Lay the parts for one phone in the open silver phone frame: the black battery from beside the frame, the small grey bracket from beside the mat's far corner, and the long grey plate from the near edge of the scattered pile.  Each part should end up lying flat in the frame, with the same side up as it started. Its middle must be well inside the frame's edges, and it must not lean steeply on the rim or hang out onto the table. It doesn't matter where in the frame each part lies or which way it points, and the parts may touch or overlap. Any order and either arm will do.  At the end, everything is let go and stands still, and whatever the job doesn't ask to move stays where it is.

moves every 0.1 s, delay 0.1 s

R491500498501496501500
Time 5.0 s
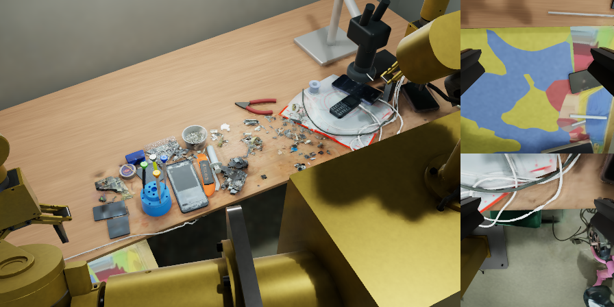C549 R613710479502600501592498540092e660657458 L404707361499600502590500544092e382660320

R481503494502493503500
R466504490504487505500
R455504487506481507500e494500500
R443504484508476509500e492500499
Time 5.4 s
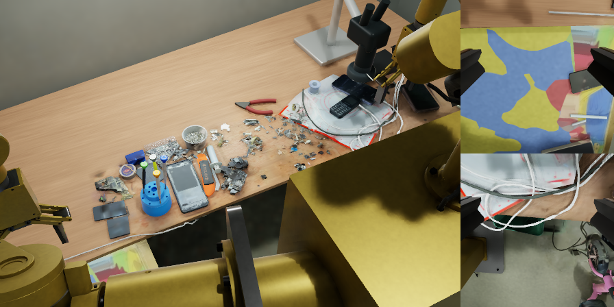C549 R600711476493600507582502557092e656658458 L404707361499600501590500544092e382660320

R439504484509474509500
R434504481509473510500
R433504480508473510500
R434505479508473510500
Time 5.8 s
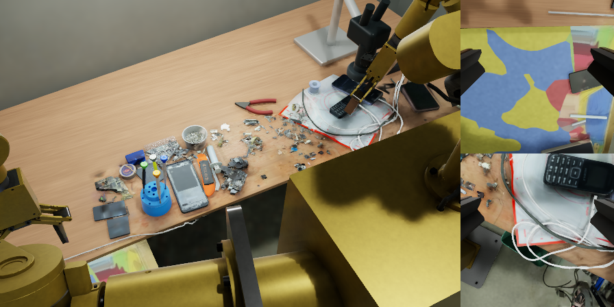C549 R574710471475595515554501584092e651661456 L404707361499600502590500544092e382660320

R434505479508474510500
R443505480507477508500
R450505482506480507500e491505495
R465505486504486505500e496502498
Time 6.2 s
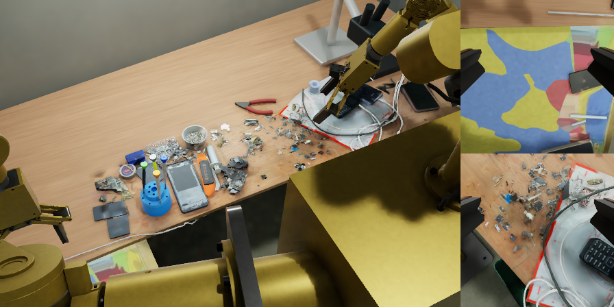C549 R552710466458590516525495597092e646664454 L404707361499600502590500544092e382660320

R479506489502491503500
R489503493500496502500
R497503494
R499503495
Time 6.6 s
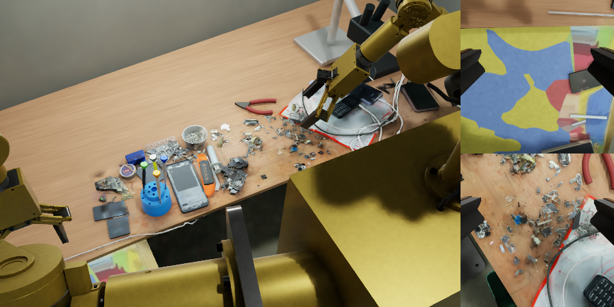C549 R544711464453587514515492599092e645665453 L404707361499600502590500544092e382660320

R499504496
R499503496
R499503495
R499502497
R500502498
hold
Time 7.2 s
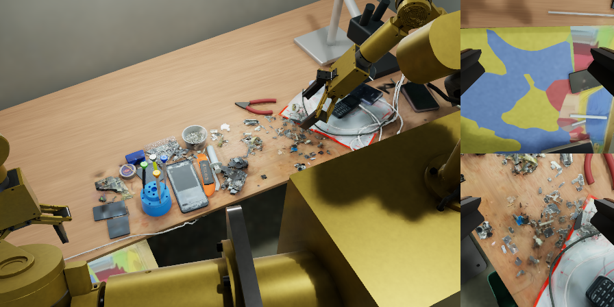C549 R544711464453587514515492599092e645665453 L404707361499600502590500544092e382660320

hold
hold
hold
R494504507500497499460
R489508514499494498460
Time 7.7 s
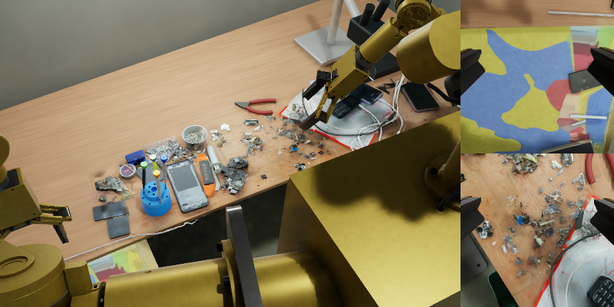C549 R544712464453587513514493599088e644665453 L404707361499600502590500544092e382660320

R479514525497491497460
R471518535497487496471
R465521539496486496488
R462522541495485496500
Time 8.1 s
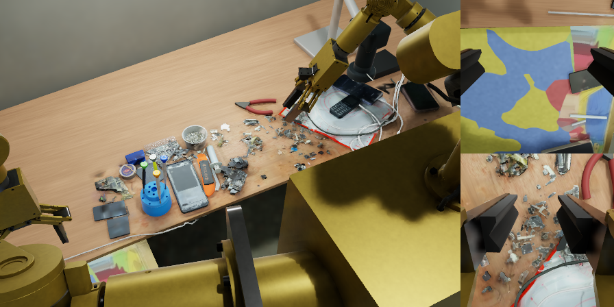C549 R533721478457590501493496600034e633660454 L404707361499600502590500544092e382660320

R475512522496492498500
R484512508497497500500
R489524509499496499500
R494522504
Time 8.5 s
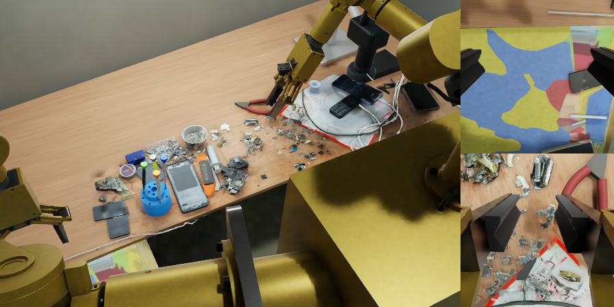C549 R526731486461592493482500598034e619653453 L404707361499600502590500544092e382660320

R496513498
R499507499
R500503499
hold
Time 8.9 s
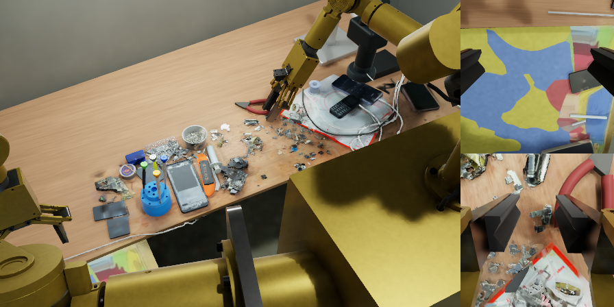C549 R525733486460592493482500598034e616652452 L404707361499600502590500544092e382660320

hold
R500500500500500500466
R500500500500500500466
R500500500500500500478
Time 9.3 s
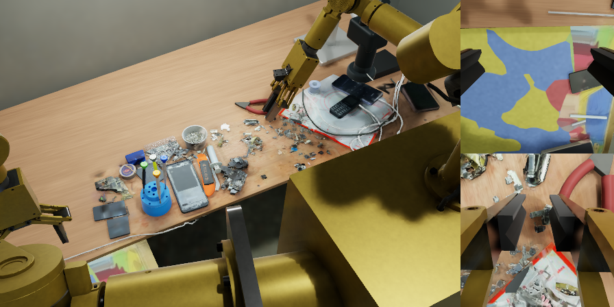C549 R525733486460592493482500598003e616652452 L404707361499600502590500544092e382660320

hold
hold
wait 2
R499504501
R498508503500499501500
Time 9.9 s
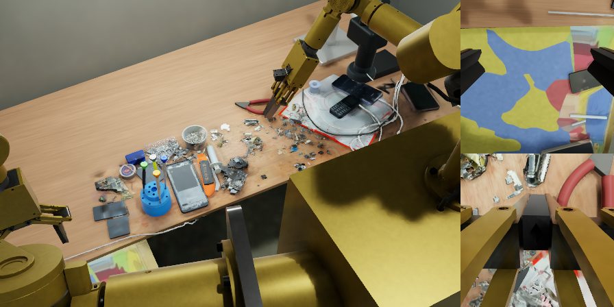C549 R525734486460592493482500598000e616652452 L404707361499600502590500544092e382660320

R498508502
R500507501
R500506500
R500505500
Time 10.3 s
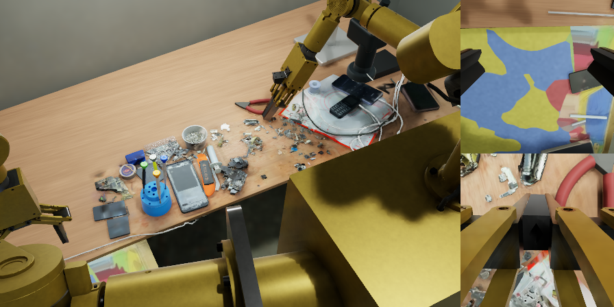C549 R524736487460591493481500598000e615652451 L404707361499600502590500544092e382660320

R500503500
hold
R498501498500501500500
R496501496
